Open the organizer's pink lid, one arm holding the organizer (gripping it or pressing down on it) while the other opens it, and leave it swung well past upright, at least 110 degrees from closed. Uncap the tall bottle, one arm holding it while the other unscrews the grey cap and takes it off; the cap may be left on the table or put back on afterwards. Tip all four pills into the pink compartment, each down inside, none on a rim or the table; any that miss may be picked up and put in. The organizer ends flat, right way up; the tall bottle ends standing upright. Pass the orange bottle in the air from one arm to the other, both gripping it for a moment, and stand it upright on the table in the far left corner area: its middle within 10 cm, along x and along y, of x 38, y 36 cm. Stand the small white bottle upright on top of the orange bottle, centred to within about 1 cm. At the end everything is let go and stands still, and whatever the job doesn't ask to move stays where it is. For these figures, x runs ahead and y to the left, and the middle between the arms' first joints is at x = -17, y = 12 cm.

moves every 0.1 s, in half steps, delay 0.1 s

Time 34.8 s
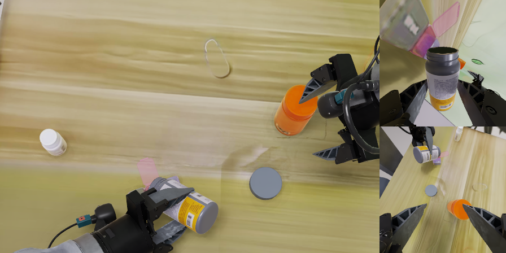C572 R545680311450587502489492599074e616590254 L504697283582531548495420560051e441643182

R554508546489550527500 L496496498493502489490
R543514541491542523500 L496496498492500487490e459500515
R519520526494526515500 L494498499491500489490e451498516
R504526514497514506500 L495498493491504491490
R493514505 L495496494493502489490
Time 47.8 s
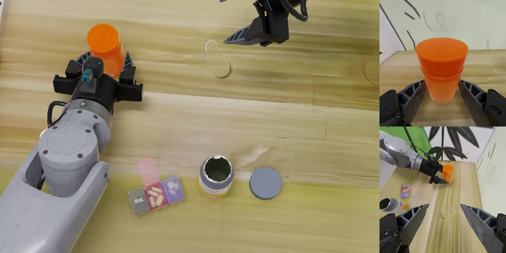C572 R512670345436577496494500600066e589593285 L467708350509547588600500490076e431658223

L500498500502500500505
hold
hold
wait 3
L498490480
L495478460
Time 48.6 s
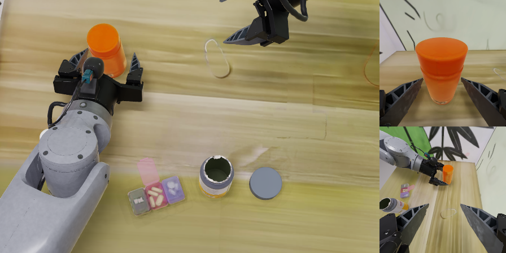C572 R512670345436577496494500600066e589593285 L467707348509547588600500490080e430657220

L489470443
L488464433498498500500
L475462418496494498477
L464458410494492499477
L452462399490488501487
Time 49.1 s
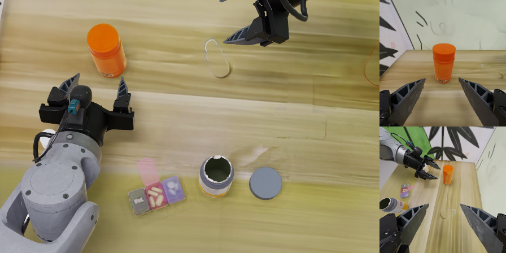C572 R512670345436577496494500600066e589593285 L462698330506549587600499494059e425650204

L448460393490486501500
L447476391490486499500
L447494391490488499500
L455512406490488501500
L463524424490490501500
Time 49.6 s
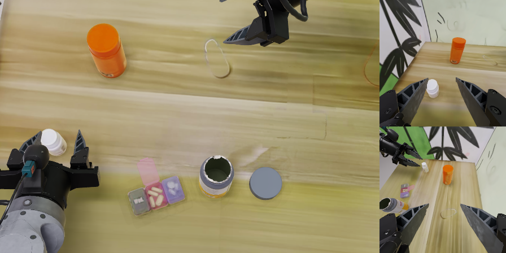C572 R512670345436577496494500600066e589593285 L449694304496556582600500506057e420636185

L476524450494492501500
L484520468496494500500
L490510485
L495504494
hold
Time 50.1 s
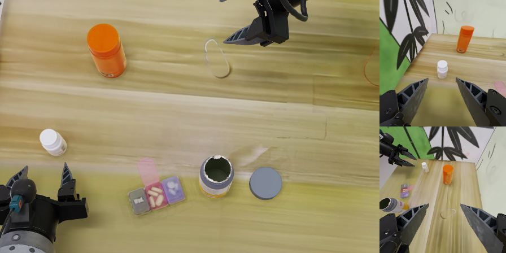C572 R512670345436577496494500600066e589593285 L446698297492559580600500509057e421631180

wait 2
L499512522
L499526544
L499534559
L497538563
L496532553
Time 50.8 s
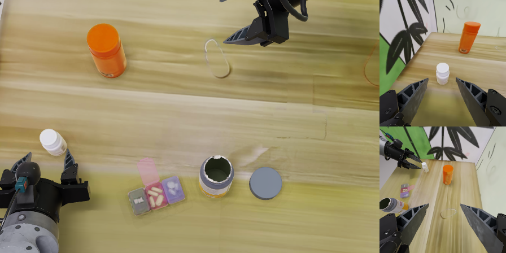C572 R512670345436577496494500600066e589593285 L445704305492559580600500510057e422637185

L499522540
L500512520500502500460
L503502506500502500460
L502500500500500500460
L500500500500500500470
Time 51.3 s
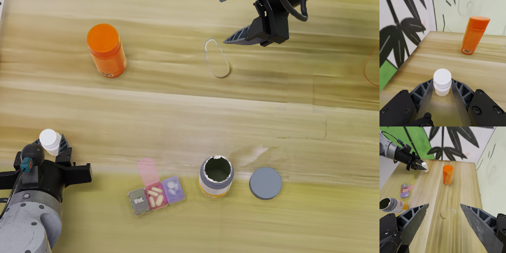C572 R512670345436577496494500600066e589593285 L445708311492559580600500510032e423642190

L500500500500500500470
L500500500500500500470
L500472500
L500446500
L501416506
L503402508
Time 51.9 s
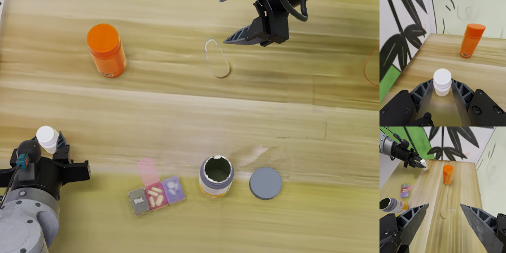C572 R512670345436577496494500600066e589593285 L445699311492560580600500510032e423642190

L511398523
L518404536
L536416568
L549426593
L563452614506500497490
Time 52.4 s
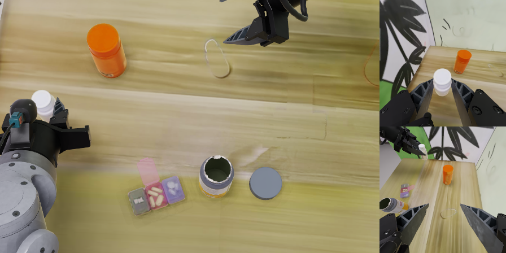C572 R512670345436577496494500600066e589593285 L451678322492561579600501510032e427648200

L568474623506500497490
L563488610
L553490595e530522607
L537494564e511508577
L525494545
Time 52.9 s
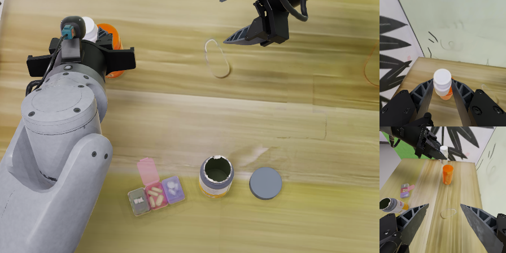C572 R512670345436577496494500600066e589593285 L465676346492559580600500510032e438660225

L511498523
L503498508
hold
hold
L500510500
L498522500
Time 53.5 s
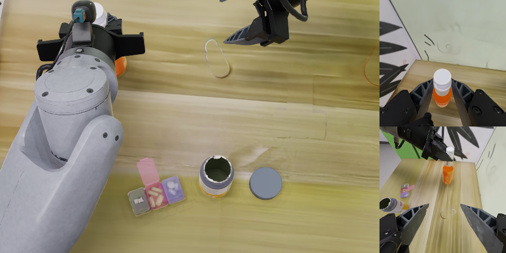C572 R512670345436577496494500600066e589593285 L466676349492558581600500510032e438660229

L498526498
L498520498
L500516498e476494505
L498516498e473494507
L496508502500500502524
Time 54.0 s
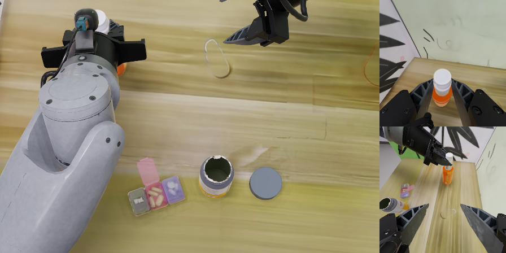C572 R512670345436577496494500600066e589593285 L466681349492559581600500510032e436659229

L498502502500500500524
L498502500498500500519
hold
hold
hold
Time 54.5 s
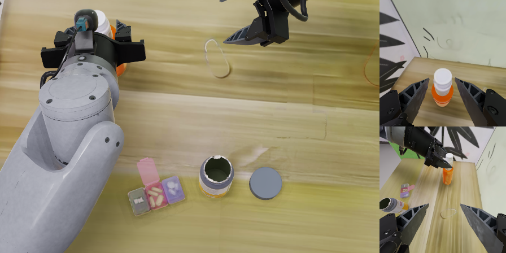C572 R512670345436577496494500600066e589593285 L466681349492559580600500510054e435659228

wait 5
L502486482
L504474463
L508466447
L509466439
L510474428e474488449
L513482418e463482444
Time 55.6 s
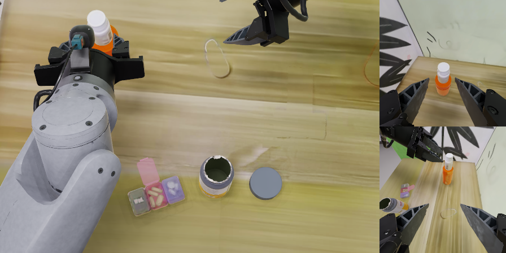C572 R512670345436577496494500600066e589593285 L467674336492559580599499511054e434658221

L509490435
L507494455
L502498480
L503500492
hold
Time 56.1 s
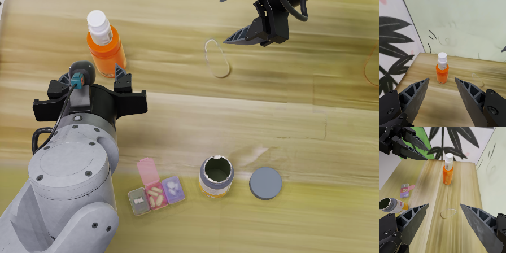C572 R512670345436577496494500600066e589593285 L468672327492559580600500510054e430656213

hold
hold
hold
hold
hold
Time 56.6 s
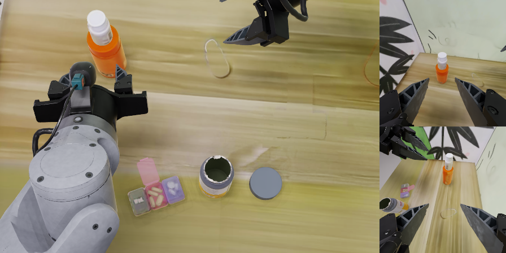C572 R512670345436577496494500600066e589593285 L468672326492559580600500510054e430656213

hold
hold
hold
hold
hold
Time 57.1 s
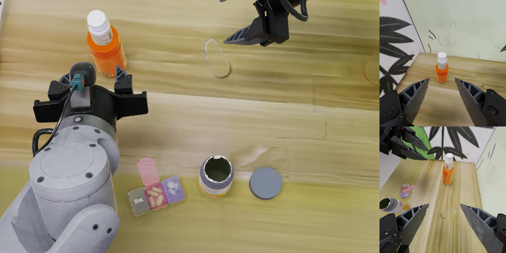C572 R512670345436577496494500600066e589593285 L468672326492559580600500510054e430656213

hold
hold
hold
hold
hold
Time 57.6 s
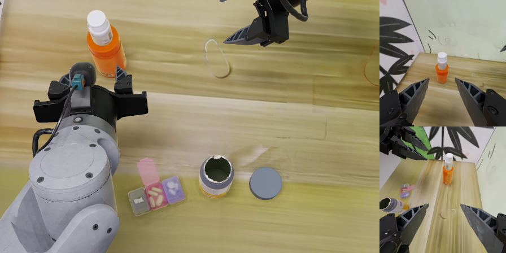C572 R512670345436577496494500600066e589593285 L468672326492559580600500510054e430656213

done
